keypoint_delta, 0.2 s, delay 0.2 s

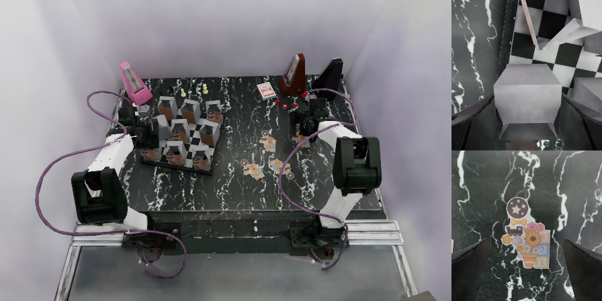R 298 905 588, -3 78 62, 100 0 5, 87. L -339 860 511, 0 83 55, 100 1 0, 62. Camera 956, -3 88 48, 100 3 0

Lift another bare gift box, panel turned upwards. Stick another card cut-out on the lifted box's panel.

R500500500495500500504500500 L501491495518495508481494508
